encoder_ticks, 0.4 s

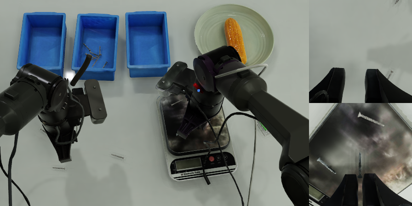R joints 22 109 -77 1 63 -26, 324 -139 63, -2 0 -100, 78 -62 -2, 4. L joints -29 102 -67 -1 57 52, 299 135 67, 5 -2 -100, -98 -20 -4, 20. Camera -1 -2 856, 42 -5 -91, -3 -100 4
2298,3292,1172,2059,2760,1754,4,1716,3209,1286,2041,2691,2635,20

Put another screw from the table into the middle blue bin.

2299,3285,1161,2055,2764,1757,0,1672,3156,1450,2046,2617,2787,20
